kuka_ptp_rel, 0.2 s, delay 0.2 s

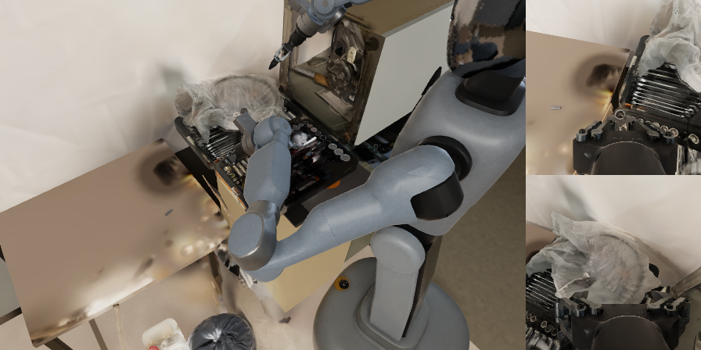R joints -108 -54 66 91 147 -28 24, 656 -213 224, 54 9 -84, 14 -99 -1, 103. L joints 6 -48 39 -104 -107 23 -69, 598 149 54, 66 2 -75, 3 -100 -1, 19. Camera -38 734 941, 42 -52 -75, -78 -62 -1

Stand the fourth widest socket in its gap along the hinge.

L: PTP_REL {A1 -0.84, A2 -2.72, A3 2.21, A4 0.12, A5 0.33, A6 -1.34, A7 -0.75}
L: GRIP(0.0)
